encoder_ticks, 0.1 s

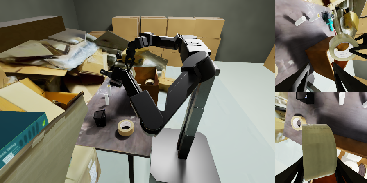R joints -85 35 80 -113 -110 -59 64, 418 -74 341, 10 35 -93, 30 -90 -31, 52. L joints 54 -44 -44 111 109 39 -61, 443 121 351, 21 -75 -63, -25 -67 70, 45. Camera 216 869 793, 11 -82 -56, -99 -14 0
1083,2445,2955,759,797,1380,2781,52,2661,1543,1552,3308,3294,2496,1353,45

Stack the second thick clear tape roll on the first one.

1100,2388,2914,795,776,1329,2751,12,2660,1554,1543,3306,3290,2505,1356,46
